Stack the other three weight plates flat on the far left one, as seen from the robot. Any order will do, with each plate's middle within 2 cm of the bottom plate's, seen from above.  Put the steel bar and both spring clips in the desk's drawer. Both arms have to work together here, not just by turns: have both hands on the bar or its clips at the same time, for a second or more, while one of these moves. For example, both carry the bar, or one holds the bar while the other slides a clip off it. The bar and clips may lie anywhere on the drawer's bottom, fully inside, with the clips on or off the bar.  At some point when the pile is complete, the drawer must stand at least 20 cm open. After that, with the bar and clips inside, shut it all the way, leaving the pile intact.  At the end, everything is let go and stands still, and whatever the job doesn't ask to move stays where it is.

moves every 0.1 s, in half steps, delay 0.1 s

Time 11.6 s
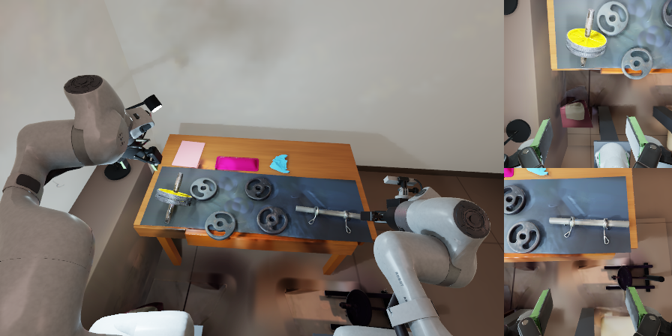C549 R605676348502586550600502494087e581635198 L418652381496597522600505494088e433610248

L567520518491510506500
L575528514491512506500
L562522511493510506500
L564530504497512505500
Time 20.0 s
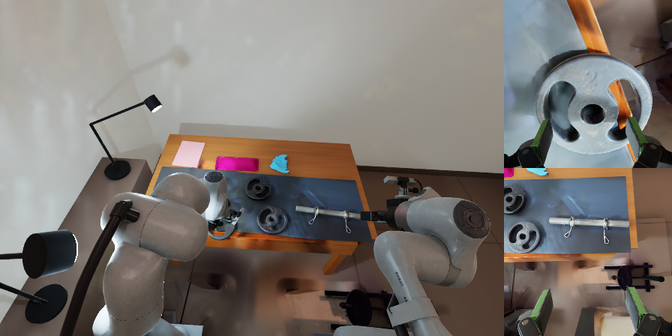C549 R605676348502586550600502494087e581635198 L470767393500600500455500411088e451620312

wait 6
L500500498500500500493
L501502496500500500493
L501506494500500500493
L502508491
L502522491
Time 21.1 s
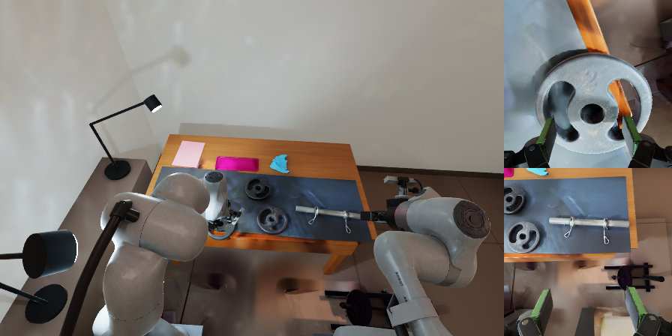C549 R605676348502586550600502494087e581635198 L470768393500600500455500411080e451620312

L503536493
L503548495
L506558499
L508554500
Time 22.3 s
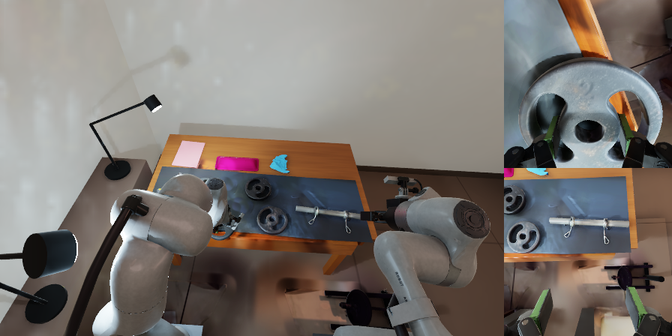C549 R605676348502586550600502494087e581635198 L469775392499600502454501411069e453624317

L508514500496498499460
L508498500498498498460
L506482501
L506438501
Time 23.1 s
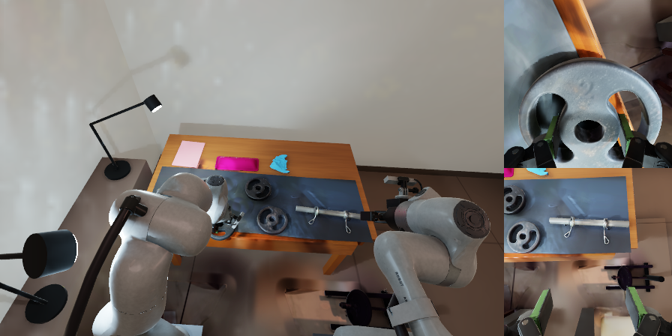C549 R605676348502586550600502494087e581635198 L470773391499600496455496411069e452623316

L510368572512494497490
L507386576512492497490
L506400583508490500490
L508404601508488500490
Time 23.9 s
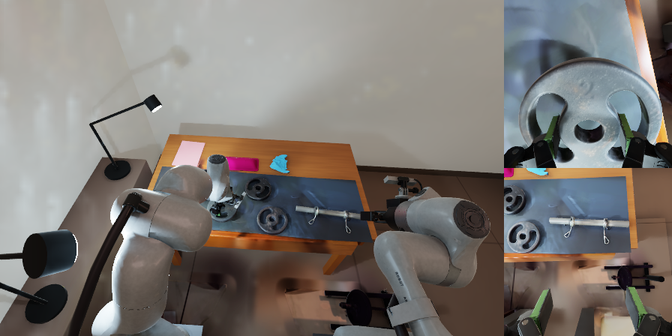C549 R605676348502586550600502494087e581635198 L471763409500600496460496409069e452626320

L508412611508488500490
L496412611510488498490
L481414611510486498490
L470412615508484498490
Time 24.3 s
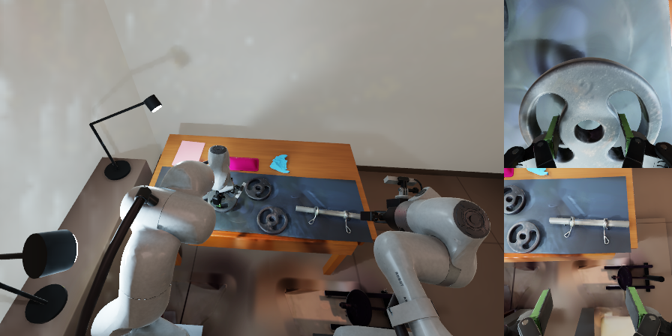C549 R605676348502586550600502494087e581635198 L471762421499600496463496407069e453632326

L473412598508486498490
L461416591508484498490
L449418585510484498490
L438420579508484498490
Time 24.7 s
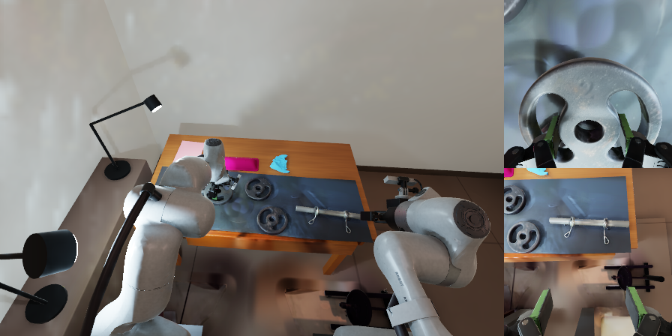C549 R605676348502586550600502494087e581635198 L464762432499600496468496405069e451637332

L448418569508486498490
L447418565508488498490
L454416561510490498490
L460416558510492498490
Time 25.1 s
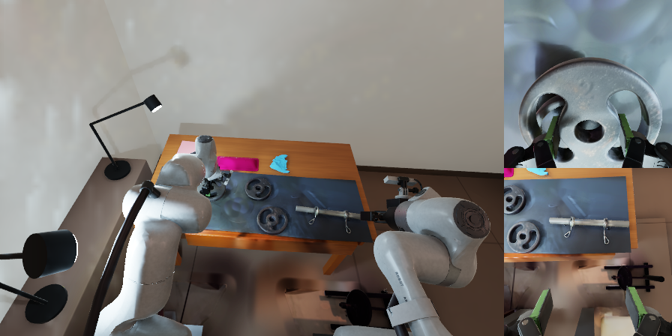C549 R605676348502586550600502494087e581635198 L455764437499600496474496404069e448641335

L465416555508494498490
L470414550508494498490
L476414548507496496490
L487412542509498496490
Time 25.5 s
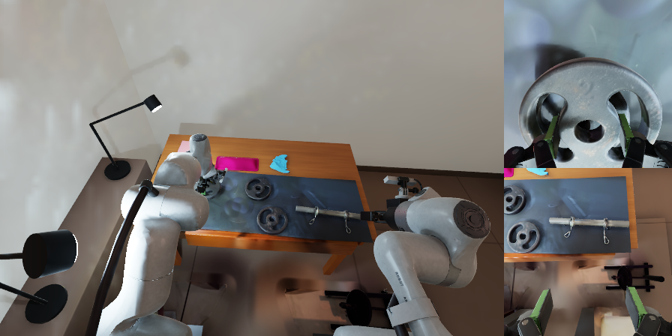C549 R605676348502586550600502494087e581635198 L448765441499600496478496403069e446643338

L494416538510500498490
L498418535508500498490
L500422535508500498490
L500426535510500498490
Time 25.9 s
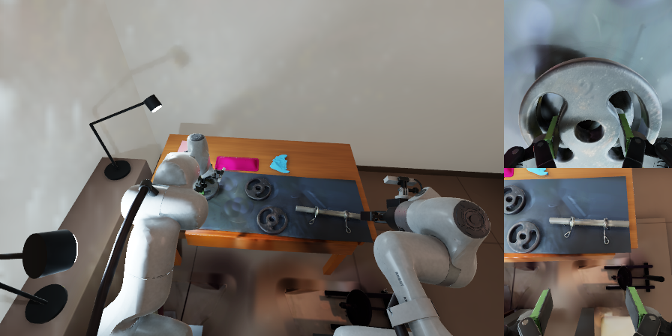C549 R605676348502586550600502494087e581635198 L446766442499600496479496402069e445645339

L498428535510500498490
L498424535510500498490
L498418537510500498490
L501412541512500497490
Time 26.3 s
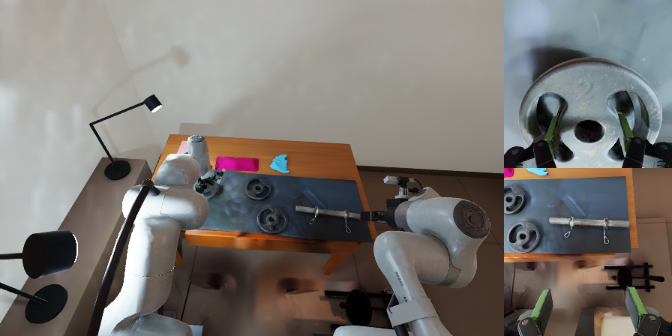C549 R605676348502586550600502494087e581635198 L446769441499600495479495402069e445646339

L500412539512500497490
L502412538512500497490
L502412536512500497490
L501416533510500498490
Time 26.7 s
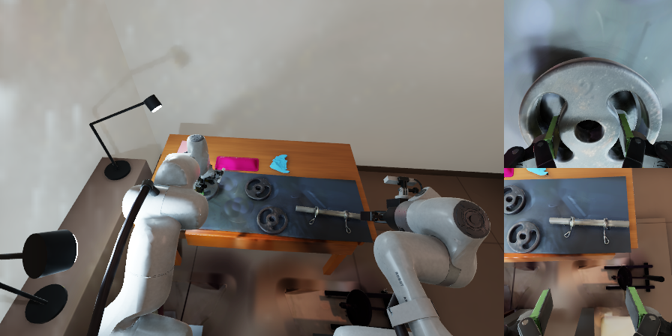C549 R605676348502586550600502494087e581635198 L446767443500600496479496402069e445646339

L500430516506500499490
L500454500
L501482487
L503504485
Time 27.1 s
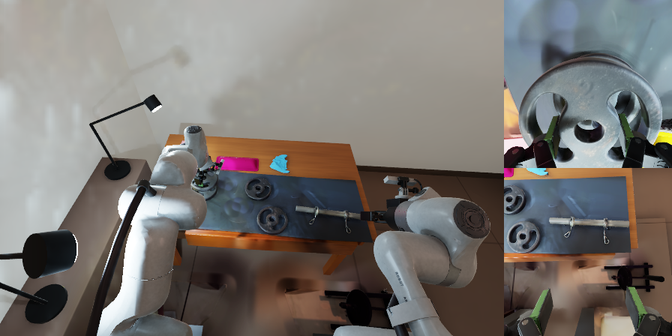C549 R605676348502586550600502494087e581635198 L446756448501600501479501402069e445643338

L503518487
L502520489
L502514498
L501506506
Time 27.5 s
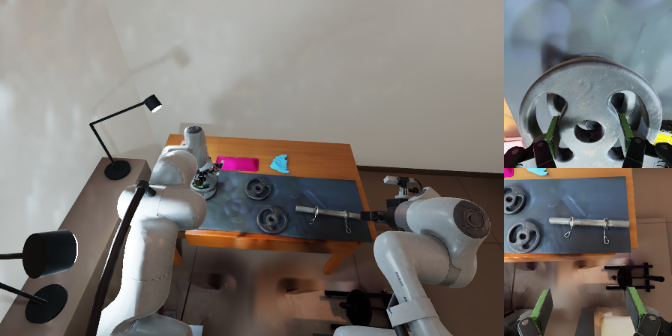C549 R605676348502586550600502494087e581635198 L446757445501600498479498402069e445642337

L499498513
L499496513
L498498509
L499498506
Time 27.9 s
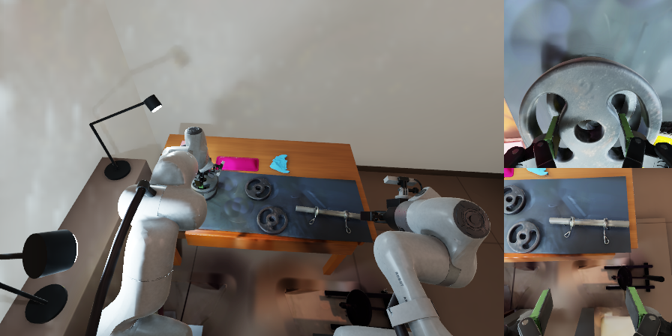C549 R605676348502586550600502494087e581635198 L446758446500600499479500402069e445642337

hold
hold
hold
hold
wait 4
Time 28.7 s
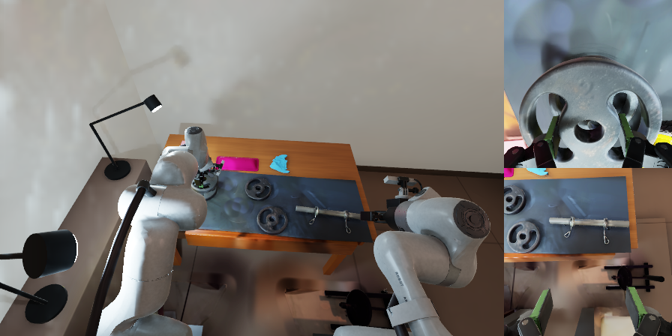C549 R605676348502586550600502494087e581635198 L446757446500600500479500402069e445642337

hold
L500504498
L498516498
L496526499
L490546500
L486560503
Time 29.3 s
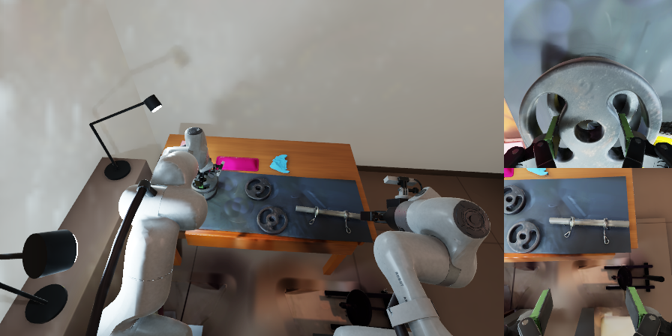C549 R605676348502586550600502494087e581635198 L446759446500600499479499402069e445643338

L487560505
L485554507
L490538508
L493524508
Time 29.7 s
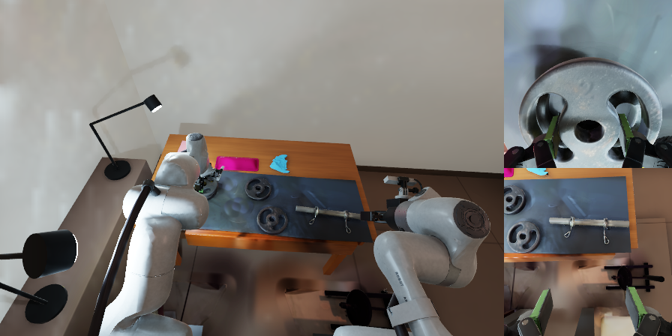C549 R605676348502586550600502494087e581635198 L445768445499600498480498402069e445647340

L495514507
L497514507
L497516505
L497518505
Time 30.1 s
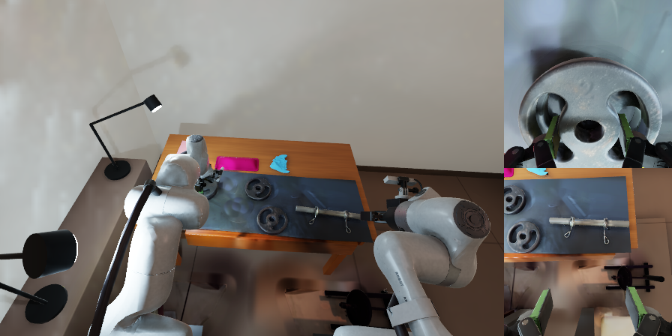C549 R605676348502586550600502494087e581635198 L444769446499600499480498402069e446648341

L497518505502502498516
L497518505502502498516
L497502505502502498516
L496488501502502498512
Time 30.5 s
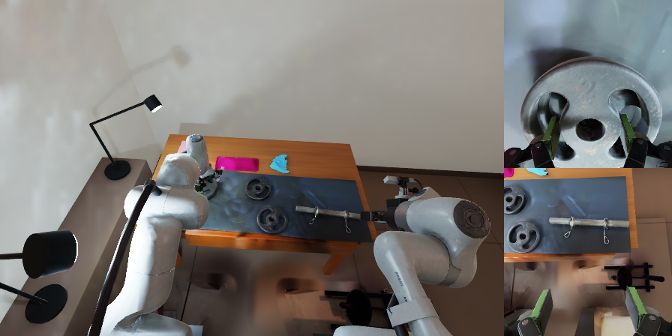C549 R605676348502586550600502494087e581635198 L444768447499600500480500402078e445648340

L498466482
L502444473496498499500
L525470445492488500500
L547504426490476500500
